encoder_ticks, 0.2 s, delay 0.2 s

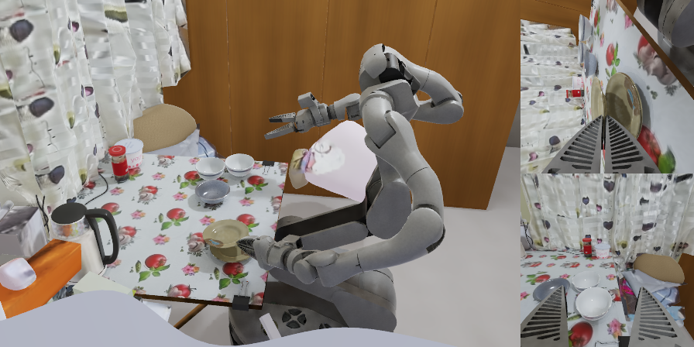R joints -144 4 8 -167 4 -25 6, 357 -262 208, 93 -1 -35, -1 -100 0, 119. L joints 126 50 -26 -108 55 -38 10, 385 262 73, 71 -60 -37, -28 24 -93, 3. Camera 147 1563 1251, 11 -82 -56, -99 -13 0
414,2094,2137,144,2097,1769,2111,119,3477,2620,1754,822,2670,1621,2163,3

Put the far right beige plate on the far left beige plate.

414,2094,2137,144,2097,1769,2111,119,3501,2609,1749,840,2710,1610,2209,0
